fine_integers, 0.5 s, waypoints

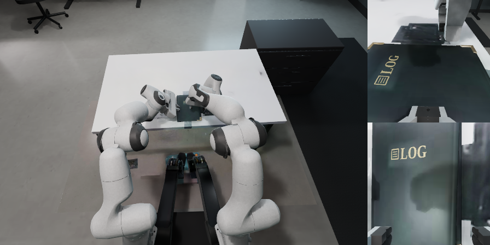R 690 -100 52, -2 32 -95, 3 -95 -33, 78. L 712 32 32, 4 -70 -71, -100 -4 -1, 0. Camera -129 11 1101, 56 -1 -83, -3 -100 -1
68968,-10017,5230,-28102,-496,251,7800,71227,3210,3220,18038,-17362,7543,17

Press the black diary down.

69509,-9501,2145,-28408,-369,40,7800,69338,4528,2150,17653,-17583,7316,0
